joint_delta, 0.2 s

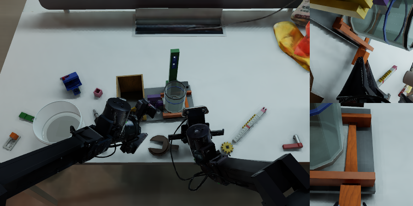R joints 33 108 45 32 22 13, 420 -96 29, 85 14 -51, 16 -99 -1, 17. L joints -33 94 57 -2 10 -85, 366 33 111, 52 -56 -64, 50 -40 77, 88. Camera -4 -5 852, 51 4 -86, 6 -100 0

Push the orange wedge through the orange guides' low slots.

R496511515499496496483 L500500500500500500501
